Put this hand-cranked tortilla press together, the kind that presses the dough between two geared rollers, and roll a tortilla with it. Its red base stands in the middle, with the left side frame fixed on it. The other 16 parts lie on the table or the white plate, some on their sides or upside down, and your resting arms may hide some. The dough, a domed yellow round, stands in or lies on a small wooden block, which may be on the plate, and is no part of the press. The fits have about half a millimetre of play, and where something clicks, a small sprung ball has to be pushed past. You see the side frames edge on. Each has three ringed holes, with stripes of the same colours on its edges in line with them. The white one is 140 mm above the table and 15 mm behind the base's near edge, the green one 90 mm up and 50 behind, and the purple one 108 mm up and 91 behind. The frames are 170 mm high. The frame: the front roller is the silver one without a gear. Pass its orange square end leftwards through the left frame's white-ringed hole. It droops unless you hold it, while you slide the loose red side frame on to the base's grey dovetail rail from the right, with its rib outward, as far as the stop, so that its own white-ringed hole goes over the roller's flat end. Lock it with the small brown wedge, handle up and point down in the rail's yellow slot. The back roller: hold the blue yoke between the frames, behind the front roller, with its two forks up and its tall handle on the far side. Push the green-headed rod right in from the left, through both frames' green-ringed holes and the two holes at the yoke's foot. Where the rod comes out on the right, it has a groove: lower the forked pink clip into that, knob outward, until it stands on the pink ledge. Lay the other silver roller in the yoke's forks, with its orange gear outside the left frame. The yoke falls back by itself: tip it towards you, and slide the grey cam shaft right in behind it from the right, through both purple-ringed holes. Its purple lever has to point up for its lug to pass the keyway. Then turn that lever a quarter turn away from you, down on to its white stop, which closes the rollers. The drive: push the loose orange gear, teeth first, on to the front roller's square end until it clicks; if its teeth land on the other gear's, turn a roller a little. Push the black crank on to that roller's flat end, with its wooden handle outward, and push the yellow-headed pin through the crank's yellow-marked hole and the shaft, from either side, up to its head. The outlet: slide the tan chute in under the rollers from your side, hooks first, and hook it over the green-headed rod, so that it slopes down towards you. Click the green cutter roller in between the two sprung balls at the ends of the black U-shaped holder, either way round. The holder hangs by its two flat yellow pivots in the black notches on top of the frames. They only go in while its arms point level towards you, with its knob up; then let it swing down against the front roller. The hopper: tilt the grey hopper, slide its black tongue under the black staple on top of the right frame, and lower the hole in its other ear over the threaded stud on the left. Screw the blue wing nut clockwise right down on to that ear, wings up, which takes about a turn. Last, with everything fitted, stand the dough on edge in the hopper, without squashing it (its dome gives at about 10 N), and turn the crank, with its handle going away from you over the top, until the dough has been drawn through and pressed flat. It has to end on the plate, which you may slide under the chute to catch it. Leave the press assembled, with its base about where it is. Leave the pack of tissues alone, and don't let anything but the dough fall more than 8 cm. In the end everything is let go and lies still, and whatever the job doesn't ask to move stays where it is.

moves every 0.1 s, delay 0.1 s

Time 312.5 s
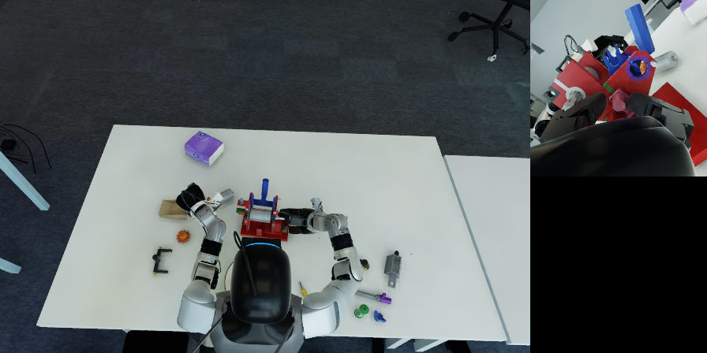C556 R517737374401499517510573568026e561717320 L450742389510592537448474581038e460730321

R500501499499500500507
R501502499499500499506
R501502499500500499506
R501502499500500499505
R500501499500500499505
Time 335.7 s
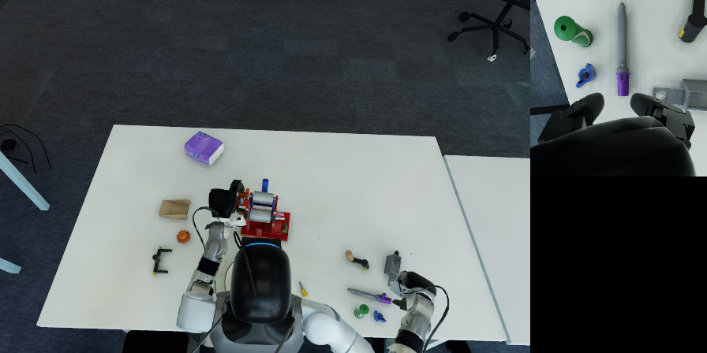C556 R602744312473596494530515594029e572702259 L484727387545561565514423562018e456736311

L500506499
L500505498
L500504499
L499504499
L500505498
L500505498
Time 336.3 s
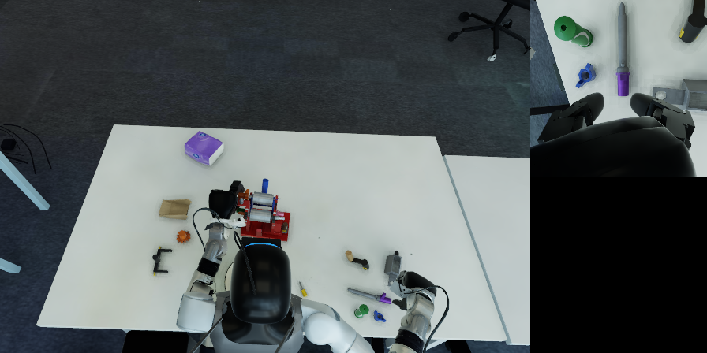C556 R602744312473596494530515594029e572702259 L484728386545561565514423562018e456737310

L500505498
L500505499
L500505499
L500506499498500500490
L500506499
L500506499
L500504499
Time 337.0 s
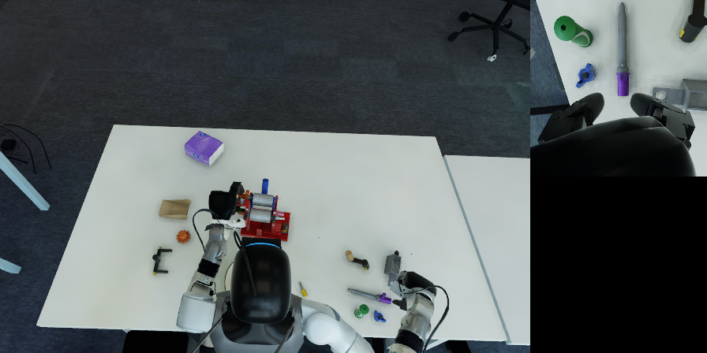C556 R602744312473596494530515594029e572702259 L484729386545561565513423563018e456737309

L500503499
L500503499
L500503499
L500503499
L500503499
L500502499
L500502499
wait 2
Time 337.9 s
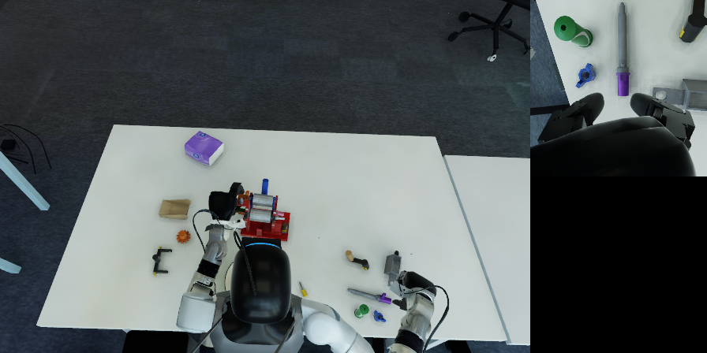C556 R602744312473596494530515594029e572702260 L483729386545562565513424563018e456737309

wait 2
R500511500
R499521499
R499520498
R498520496
R498519497
R498519497
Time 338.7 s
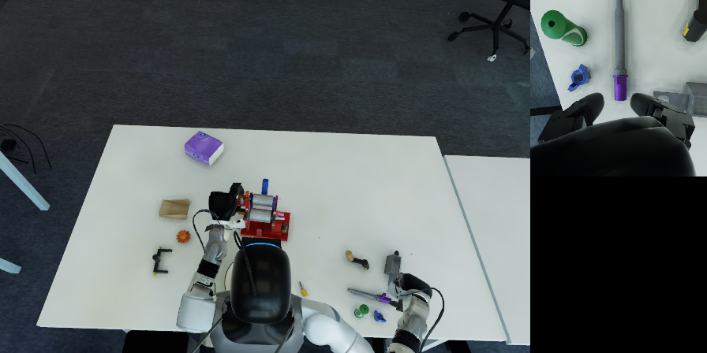C556 R601751312473596495530514594029e572705260 L483730386545562565513424564018e456737309

R498516496
R498513496
R498511497
R499510498
R499510498
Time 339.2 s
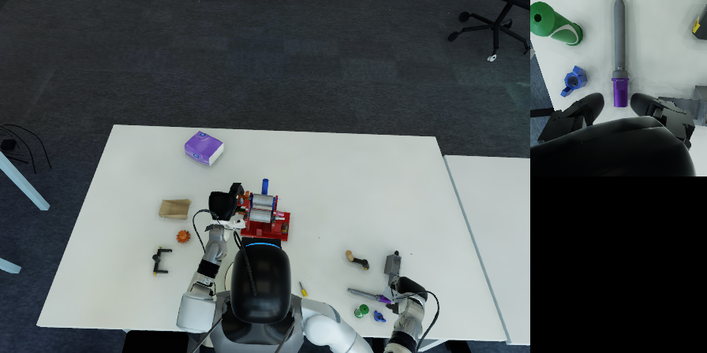C556 R600756312473596494530514594029e571707261 L483730386545562565513424564018e456737309

R498510498
R498510498
R498507498
R499505498
R499503499
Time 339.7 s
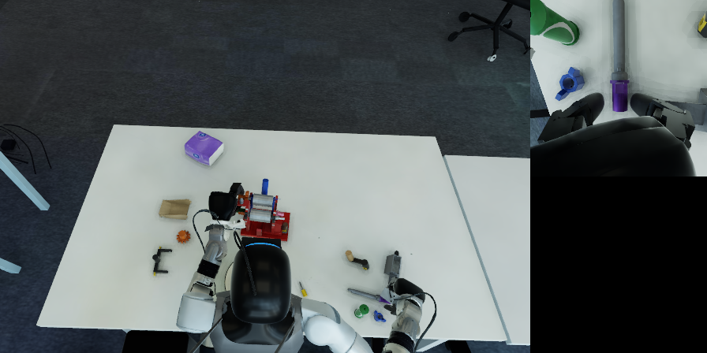C556 R600758311473596494530514594029e571708261 L483730386545562565513424564018e456737309

R499502499
R500502499
R500502499
R500502499
R499502499
R499502499
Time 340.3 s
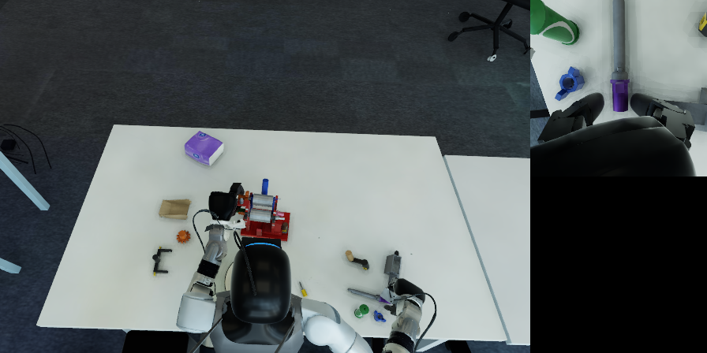C556 R600759311473596494530515594029e571708261 L483730386545562565513424564018e456737309

hold
hold
R499500499
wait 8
R500500500500500500469
R500500500500500500469
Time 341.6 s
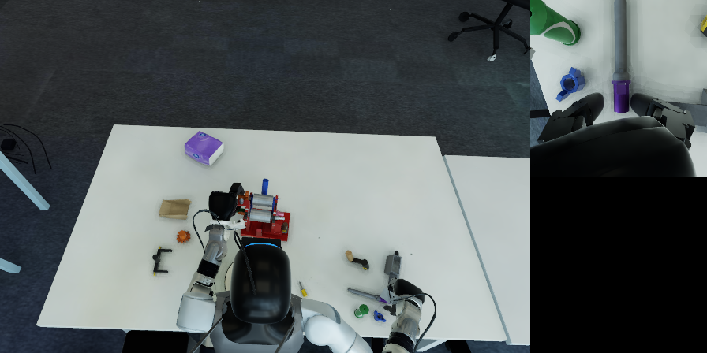C556 R600759311473596494530515594023e571708261 L484730386545562565513424564018e456737309

R500500500500500500480
R500500500500500500488
R500500500500500500488
R500500500500500500488
R500495500
R500490501
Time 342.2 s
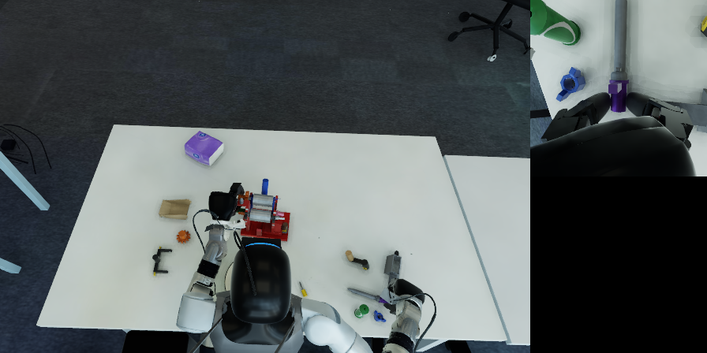C556 R600758311473596494530515594016e571708260 L484730386545562565513424564018e456737309

R500480501
R500473502
R500467504
R499464506
R499475505
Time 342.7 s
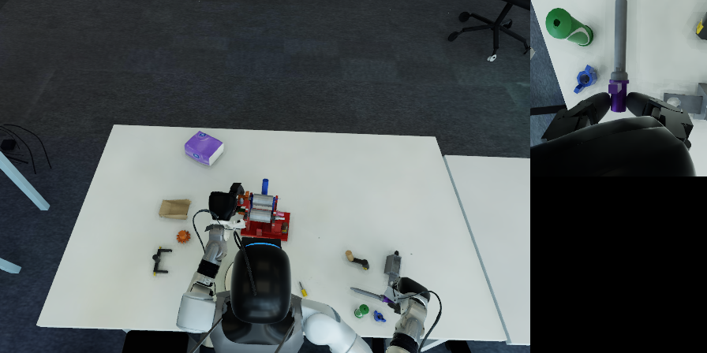C556 R600748310474596492531516594016e571704259 L484730386545562565513424564018e456737309

R499487504
R500496504
R500498502
R500498502
R500498502
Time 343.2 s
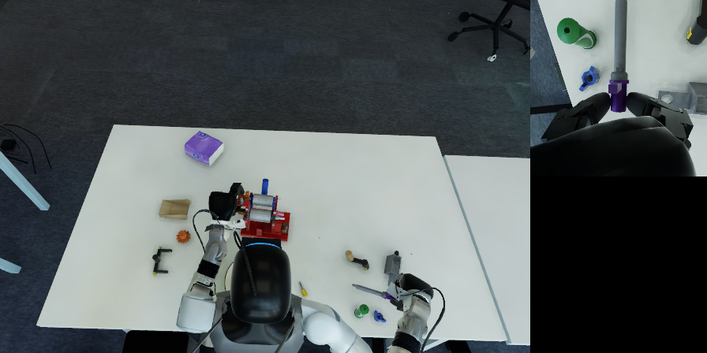C556 R600745311474596493530515594016e571703259 L484730386545562564513424564018e456737309

R500499502
R500499502
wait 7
R493499513503500504490
R486499527505500507490
R481500535506499510490
R484502523504499507490
